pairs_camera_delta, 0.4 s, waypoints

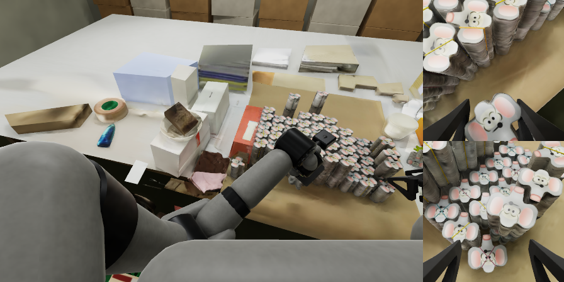R 569 109 628, -23 -10 97, 95 -26 20, 68. L 278 90 628, 48 34 81, 56 60 -58, 48. Base. Camera 645, -1 -69 -72

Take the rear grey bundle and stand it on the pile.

R: position x=-80 y=+35 z=-17 rotation rx=+16.0 ry=-7.5 rz=+1.2 grip=+1 | L: position x=+0 y=-1 z=-2 rotation rx=+0.0 ry=+0.5 rz=+0.6 grip=-14 | base forward=+0 left=+0 turn_left=+0.0
